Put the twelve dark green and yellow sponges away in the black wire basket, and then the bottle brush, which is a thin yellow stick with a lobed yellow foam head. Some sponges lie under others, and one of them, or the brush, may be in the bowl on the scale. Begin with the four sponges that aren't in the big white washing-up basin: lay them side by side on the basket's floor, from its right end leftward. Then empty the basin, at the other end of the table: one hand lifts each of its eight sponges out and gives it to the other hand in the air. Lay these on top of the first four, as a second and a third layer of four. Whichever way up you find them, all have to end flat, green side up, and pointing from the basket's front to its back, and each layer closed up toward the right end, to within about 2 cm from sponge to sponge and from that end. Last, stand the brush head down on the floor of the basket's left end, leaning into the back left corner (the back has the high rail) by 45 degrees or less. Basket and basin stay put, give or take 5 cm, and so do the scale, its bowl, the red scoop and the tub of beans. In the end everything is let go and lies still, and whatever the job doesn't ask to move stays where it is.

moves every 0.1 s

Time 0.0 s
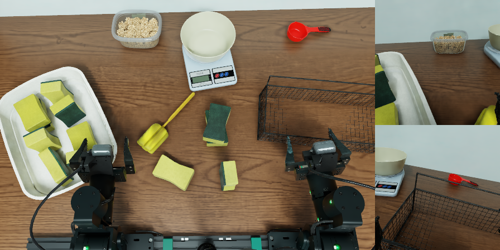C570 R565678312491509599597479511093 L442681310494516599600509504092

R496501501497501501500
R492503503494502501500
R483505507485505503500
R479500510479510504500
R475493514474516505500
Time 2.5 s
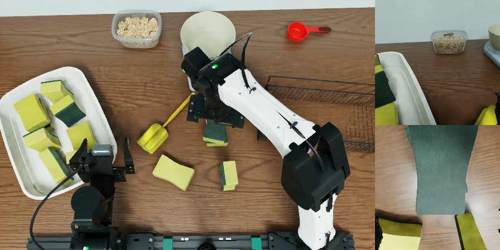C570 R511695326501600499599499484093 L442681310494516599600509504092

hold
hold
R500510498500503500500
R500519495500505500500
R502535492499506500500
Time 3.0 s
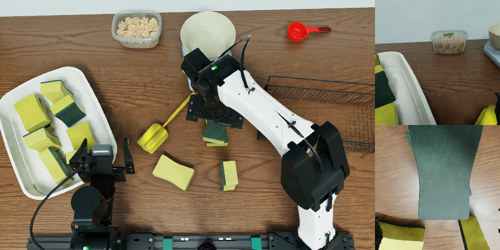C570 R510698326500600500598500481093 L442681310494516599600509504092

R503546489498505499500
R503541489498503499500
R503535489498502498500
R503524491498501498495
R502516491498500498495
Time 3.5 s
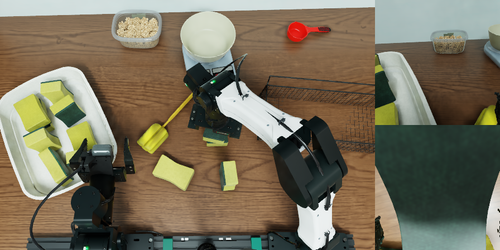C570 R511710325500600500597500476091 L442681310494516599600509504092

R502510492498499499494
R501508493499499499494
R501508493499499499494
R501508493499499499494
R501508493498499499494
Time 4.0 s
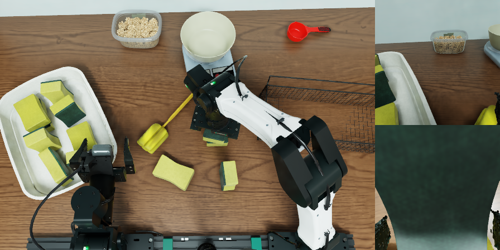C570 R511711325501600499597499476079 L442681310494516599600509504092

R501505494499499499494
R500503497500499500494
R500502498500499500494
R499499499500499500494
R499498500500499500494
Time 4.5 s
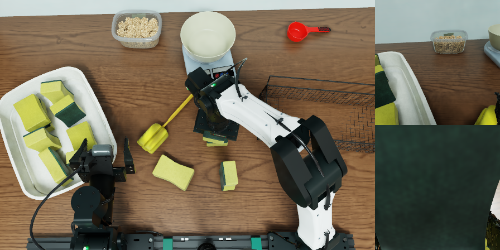C570 R512713324501600498597498476068 L442681310494516599600509504092

R498498500500499500494
R499498500500499500494
R499498500500500500494
R499499501500500500494
R499499501501500500494
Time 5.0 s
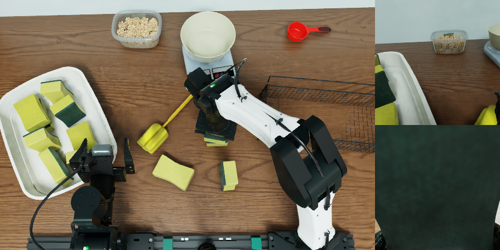C570 R512713323501600498597498476058 L442681310494516599600509504092

R499498501501500501494
R499499501500500500494
R500499501500500500494
R499499502501500501494
R499499502501500501494
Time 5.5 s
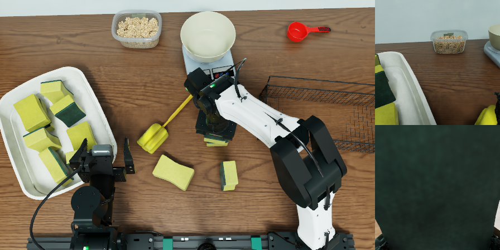C570 R511713323501600498597498476051 L442681310494516599600509504092

R500499501500500500495
R500493501500500500495 L508498498497504502500
R500488501500500500507 L516497496494508504500
R499473502 L535488492489518510500
R499460503 L549475489488526514500
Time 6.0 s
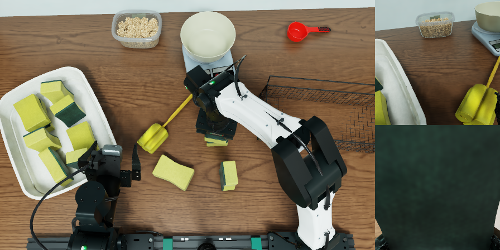C570 R512710323503600496597497476051 L447685308502529596599511494092

R508454505503500502500 L557469487486532517500
R518452506504499502500 L558470487485533518500
R542462505504498500500 L559474487485533519500
R562472508504498500500 L560477487485534518500
R578484505503497497500 L560487487484533518500
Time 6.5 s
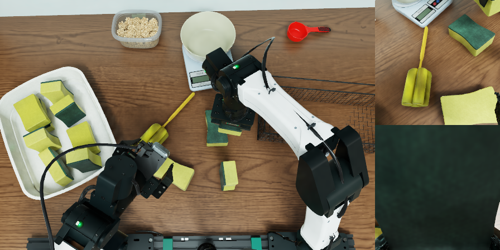C570 R521696324501600497597498476051 L473680300535562571579522442092

R586493499500494494500 L561494488484533516500
R587497498500492493500 L563503486483535515500
R587497498500491492500 L565507485482536514500
R587496497500491492500 L566508483481537513500
R586496496500491492500 L566507483481536511500
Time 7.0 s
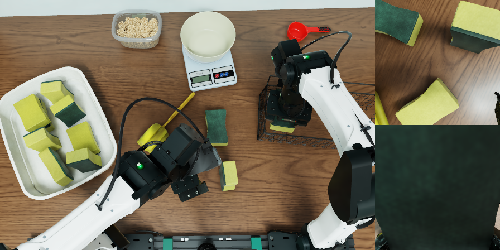C570 R558695326507600495597492476051 L499688294534591523534511407092

R586496496500490492500 L554503487485530506500
R586496496500490492500 L543500490489523503500
R586496496500490492500 L527493494495515499500
R585496496499490492500 L519491497499509496500
R585496497499489491500 L511491498500505496500
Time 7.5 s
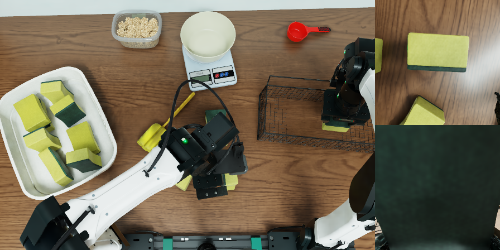C570 R593694326512599496597487480051 L510691292530595503513499401092

R585496501499489491500 L509491499500503496500
R577505501498490492500 L509491499500503496500
R568514500497491493500 L509491499500503497500
R544520499497492495500 L507493499500502497500
R526521498497494497500 L504496500
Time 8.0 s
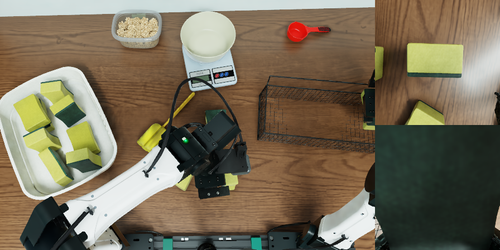C570 R618698327519598498597481486051 L511689291532595503510499401092

R513513498497496498500
R507510494496498499500
R506508492497499499500
R506506493497500498500
R506506492497501498500
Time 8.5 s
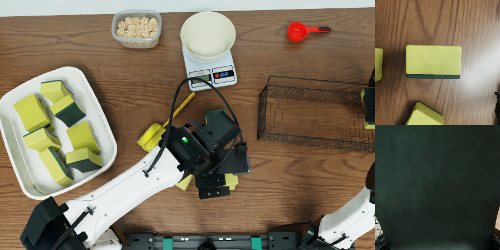C570 R620700328520598499597480490051 L512688291533594502510499400092

R505507492497501499500
R504506493
R503505495
R501503498
R500502499
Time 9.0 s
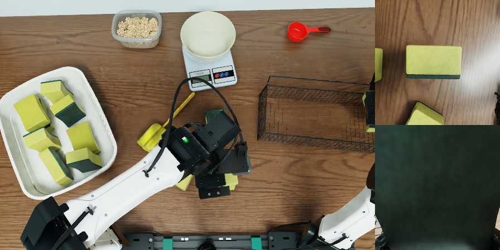C570 R621701327521598496597479490050 L512688291533594502510499400092

hold
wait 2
R500511497 L504509501
R501523494 L508518502
R501536489 L512532502
R501542488 L511545497499501503500
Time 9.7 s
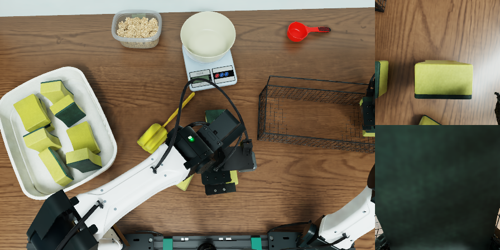C570 R622710325522598498597478489050 L517692294536593505509501400092

R503536490 L506546493497500505500
R504526493 L501540493497499505500
R505511498500499500517 L497526495498498503495
R504504500500499500517 L495518494499498503495
R500500501500499500510 L494513494499498503494
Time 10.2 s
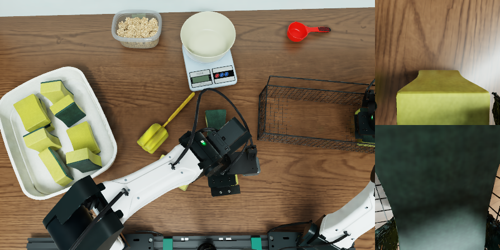C570 R623719323521598496597478490066 L520702294535593503508500400087

R498500501 L493511494499499503494
R499499502 L493511495499499503494
R499499502 L492511495499499504494
R499499502 L494508497499499503494
R499499502 L496505498500499502494
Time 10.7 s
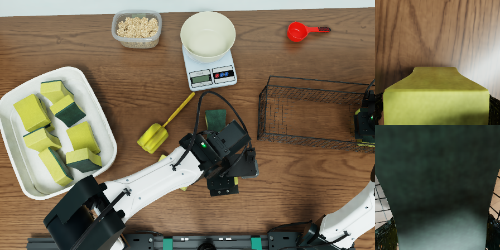C570 R623719323521598496597479490067 L519704292533594502508499400075

R499499502 L498503499500499501494
R499499502 L499501500500499500494
R499499502 L500500501500500500494
R499499501 L500500500500500500494
L500500501500500500494
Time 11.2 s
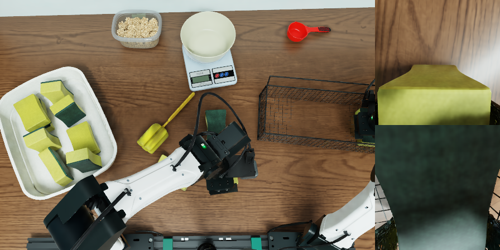C570 R623719323521598496597479490067 L518705292533595502509499400064

L500500500500500500494
L500499500500500500494
L500500500500500500494
L500500500500500500494
L500500500500500500494
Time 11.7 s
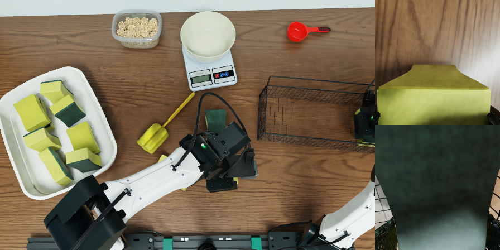C570 R623719323521598496597479490067 L518705292533595502509499400053

L500500500500500500494
L500500500500500500494
L500500500500500500494
L500500500500500500495
R500492500 L500494500500500500495
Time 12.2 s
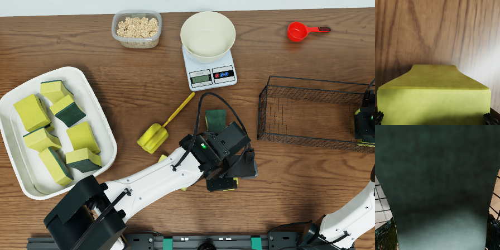C570 R623719323521598496597479490067 L518705292533595502509499400050

R500486500 L500488500500500500507
R500471501 L500474503499498499500
R502456504 L502459506498496497500
R503441511507498497500 L503452517493488491500
R501435514509497495500 L504449527488479485500
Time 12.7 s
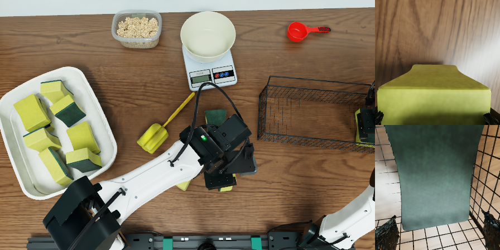C570 R622712320519598492598480491067 L516700292529596498512494401050

R480441511515490494500 L500452532482471481500
R460448509519483492500 L500455531477467478500
R437458503523476491524 L499457530473466477500
R425467501524472491524 L500458529471465477500
R420473498524470491511 L501464530470465477500
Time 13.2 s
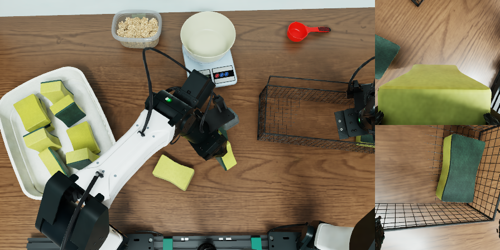C570 R602691323530591529594466508090 L511686308553585493553460425050

R419475497524469491500 L500471529469465477500
R420477496524470490500 L499480530468464477500
R422479495524471489500 L499485532469464477500
R425487494524473488500 L496493529466464477500
R428493494524474487500 L493501525463465478500
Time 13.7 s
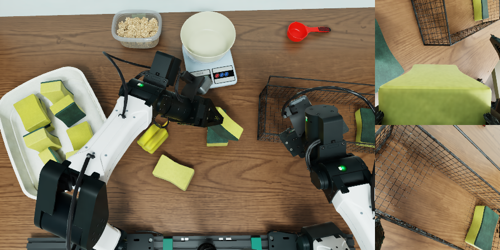C570 R568683322517570570580449532090 L509682323574567500563430466050

R430501493524476487500 L492503524462466479500
R432505492524477486500 L491503523461466479500
R438507492523479484500 L493502516466473483500
R442508492522480483500 L494502509470479486500
R450512494519483482500 L497500503480488491500
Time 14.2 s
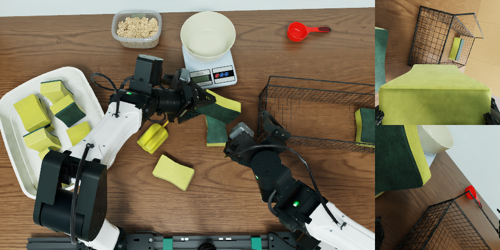C570 R530682320485531594559427534090 L506685334586550515547414520050

R455514494517484481500 L497499500486494494500
R468514495511488482500 L498498499492498496500
R478513496507491483500 L498497499496499497500
R489507498504496489500 L498497499498500497500
R495504498502498493500 L498497499498500497500
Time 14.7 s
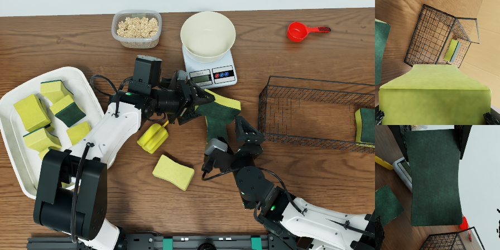C570 R518685319474519595543414529090 L505685334586549514543415529050

R499503499501500496500 L499497499
L499498499
R500502499
R500502499
hold
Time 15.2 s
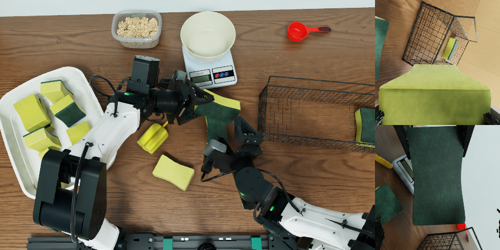C570 R518685319475519595541413528090 L505684334587547513542414530050

hold
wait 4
R497502508499499501500
R495504516499499502500
R490504529499498503500
R485501539500497505500
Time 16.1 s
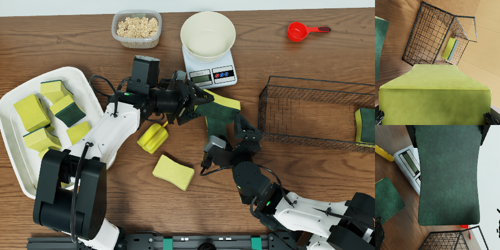C570 R518689323477522595540413529090 L505684334587547513542414530050

R481495539501496505500
R482494533501495504500
R485491521502495504495
R488490514502496504495
R491489509502497503494
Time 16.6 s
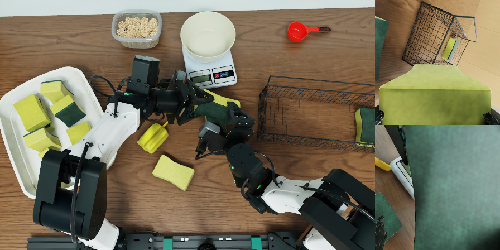C570 R515691331475522594541414531085 L505684334587547513541414530050

R493489509502498503494
R494489508502498503494
R494489508502498503494
R495492506502498502494
R497495503501499501494
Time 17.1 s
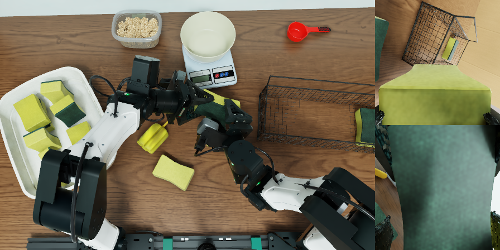C570 R514689333473520594542415531074 L505684334587547513541414530050

R498498502500499501494
R499499501500500501494
R500500500500500500494
R501500500500500500494
R501500500500500500494
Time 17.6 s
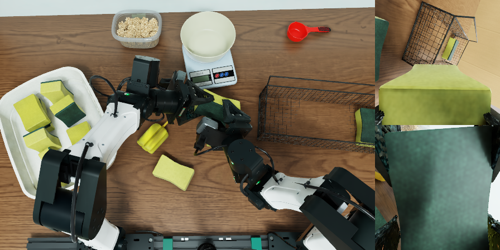C570 R513688333472520594542415531065 L505684334587547513541414530050

R501500500500500500494
R500500500500501500494
R500500500500500500494
R500500500500500500494
R500500500500500500494
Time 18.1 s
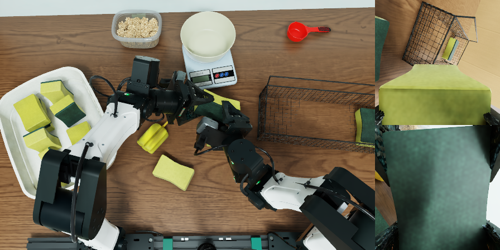C570 R513688333472520594542415531053 L505685334587547513542414530050

R500500500500500500494
R500500499500500500494
R500501499500500500494
R500501499500500500495
R500501499500500500495 L501499500501500500533
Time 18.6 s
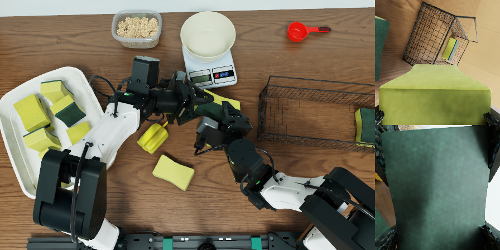C570 R513688334472520594542415531050 L505685334587547514542414530058

R500501499500500500507 L501499500501500500533
L501499500500500500516
hold
hold
hold
L493496499
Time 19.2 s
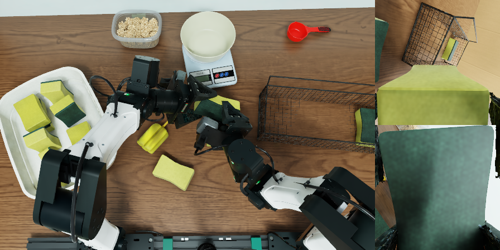C570 R513688334472520594543415530050 L505684334587547514542414530082

L486492497
L469489491498498504500
L457486486498496507500
R501496500 L451494477495492515508
R504489501 L448507471491488522508
